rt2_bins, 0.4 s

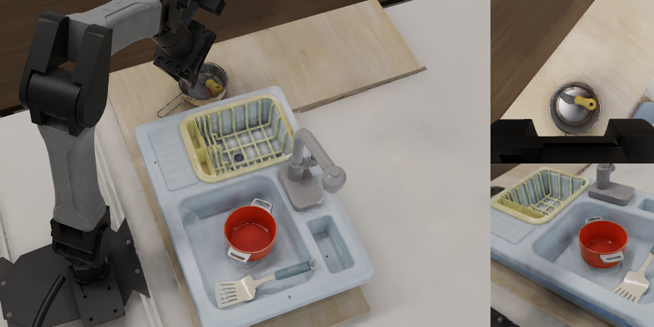R 261 288 71, 35 22 -91, 60 -80 3, 32. Camera 100 -484 1041, 18 49 -85, 94 -35 0

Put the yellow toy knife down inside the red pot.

0 141 129 130 123 125 187 144
